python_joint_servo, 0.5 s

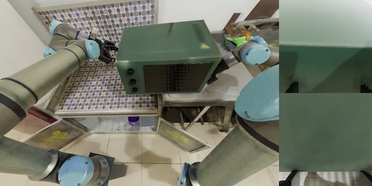R joints 70 -65 87 -89 -55 55, 610 -218 176, -10 66 -74, 99 15 0, 88. L joints 92 -84 99 -115 -147 -101, 548 241 367, 12 -84 -53, -99 -15 1, 88. Camera 71 1 752, 54 19 -82, 19 -98 -9
right.servo_j([1.224, -1.142, 1.523, -1.546, -0.954, 0.956])
right.gripper.move(0.088)
left.servo_j([1.614, -1.467, 1.729, -2.006, -2.573, -1.758])
left.gripper.move(0.088)

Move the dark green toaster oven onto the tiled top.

right.servo_j([1.242, -1.153, 1.536, -1.560, -0.946, 0.975])
left.servo_j([1.642, -1.467, 1.721, -1.961, -2.578, -1.709])
